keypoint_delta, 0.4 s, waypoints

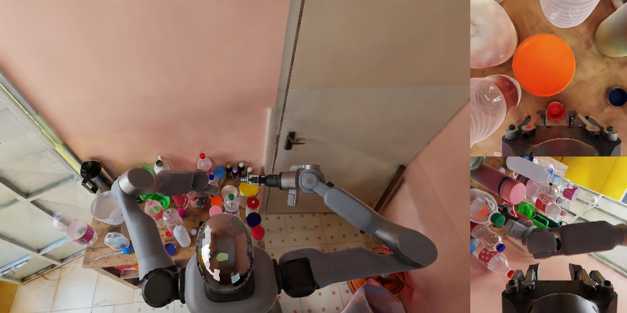R -4 974 541, -88 40 26, -47 -79 -39, 45. L -199 1385 611, -3 100 1, -29 0 -96, 28. Camera 1407, -2 83 56, 100 2 0

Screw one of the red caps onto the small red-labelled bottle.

R474569502452413489499408487 L489337490540500517532496486
